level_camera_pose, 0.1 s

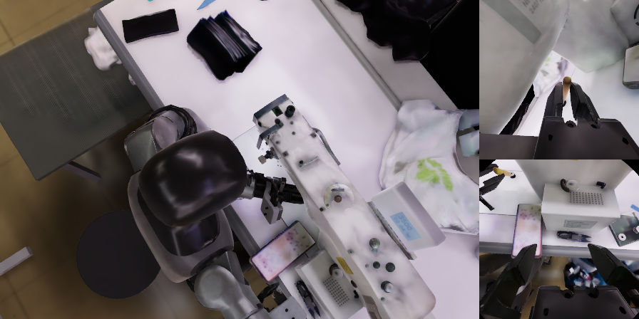R 108 958 -136, 54 74 40, 60 0 -80, 81. L 165 986 101, 98 6 -18, -16 77 -62, 11. Camera 1051, 0 98 19, 100 0 0
R527740216554574540560500420081 L541747275598506482484577438011

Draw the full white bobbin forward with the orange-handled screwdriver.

R527740216554574540560500420082 L541747275598506482484577438000
